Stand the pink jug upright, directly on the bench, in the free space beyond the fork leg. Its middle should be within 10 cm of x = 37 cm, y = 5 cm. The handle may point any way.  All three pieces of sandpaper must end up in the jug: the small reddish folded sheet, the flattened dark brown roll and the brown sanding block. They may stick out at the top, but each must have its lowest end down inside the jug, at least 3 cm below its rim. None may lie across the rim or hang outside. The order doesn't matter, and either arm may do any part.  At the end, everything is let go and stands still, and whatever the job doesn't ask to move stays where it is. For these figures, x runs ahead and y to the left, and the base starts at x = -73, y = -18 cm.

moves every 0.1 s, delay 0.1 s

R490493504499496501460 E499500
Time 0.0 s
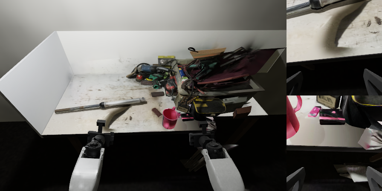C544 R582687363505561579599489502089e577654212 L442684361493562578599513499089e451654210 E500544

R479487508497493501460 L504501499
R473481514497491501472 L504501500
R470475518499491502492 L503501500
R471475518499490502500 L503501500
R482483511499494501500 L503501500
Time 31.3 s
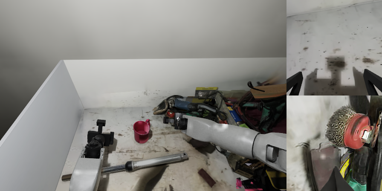C544 R562699398508575566509434574000e616606287 L443684363493561579599513499090e450654211 E500544

R504509532e471513507
R499509524e474515504
R498512513
R499516504
R500516500
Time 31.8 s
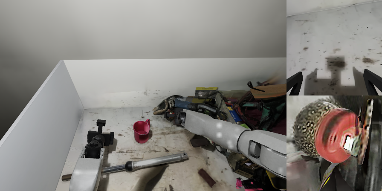C544 R564702410508574566510433574000e606609290 L443684363493561579599513499090e450654211 E500544

R500516498
R500500500500500500505 B500500500
R500500500500500500505
R498500501500499500505
R499498500500500500505
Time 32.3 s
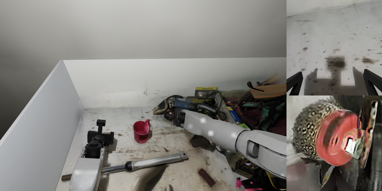C544 R564703410507574566510433574000e605610290 L443684363493561579599513499090e450654211 E500544

R501499500500500500505
R499500500500500500505
R501500501500500500505
R501500501500500500505
R502501498
R503502495500500499500
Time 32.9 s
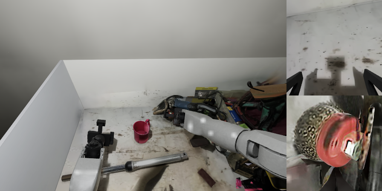C544 R563702410507574566510433574000e605609291 L443684363493561579599513499090e450654211 E500544

R503503494
R503505495
R503507495500501498500
R502509496
R500511496e496510495
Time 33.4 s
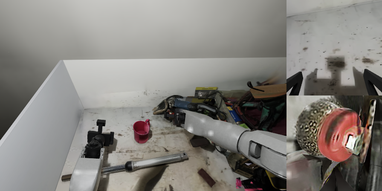C544 R564702409509574566510433574000e606609290 L443684363493561579599513499090e450654211 E500544

R500512498e495511495
R499515496
R500500500500500500500
R500500500
R500502499
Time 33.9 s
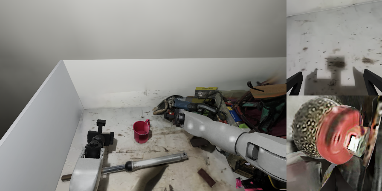C544 R564703410510573568509431572000e605611289 L443684363493561579599513499090e450654211 E500544

R499503499
R500503499
R500506496
R500509493
R500510492
R500513490498500500500
R500515486497499500500
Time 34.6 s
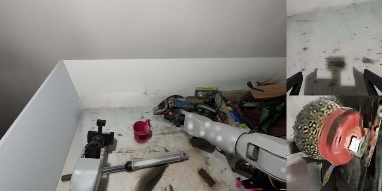C544 R564703410510572569509431571000e605612289 L443684363493561579599513499090e450654211 E500544

R500517482497499501500
R499516475497500501500
R499516469496500500500
R499512470
R499511471496500500500
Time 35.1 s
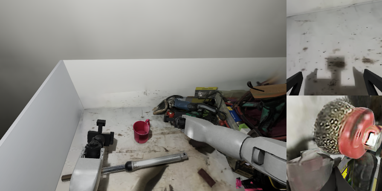C544 R563704404509572569508430571000e609613286 L443684363493561579599513499090e450654211 E500544

R499512470497500500500
R499512470
R499513470497500501500
R500513471496501501500
R501512478496501500500
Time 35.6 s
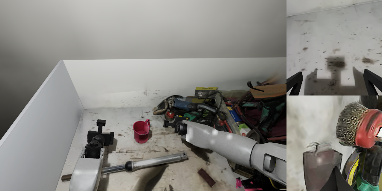C544 R561704394508572569508430571000e616613281 L443684363493561579599513499090e450654211 E500544

R502506485497500500500
R501500489
R503494492
R503487498
R502491500
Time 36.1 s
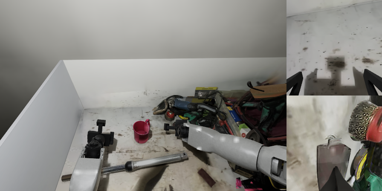C544 R562704388508574566508433574000e620612279 L443684363493561579599513499090e450654211 E500544

R501495502
hold
hold
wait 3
R498498502496501500500
R496494504492502501500
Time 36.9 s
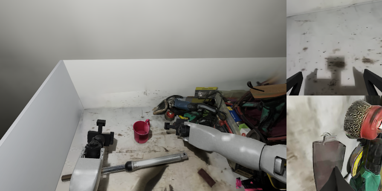C544 R562702388508575565509434575000e620611280 L443684363493561579599513499090e450654211 E500544

R496491514490502502500
R498492522489502502500
R499494526489502502500
R499495525489502502500
R498500518491502501500
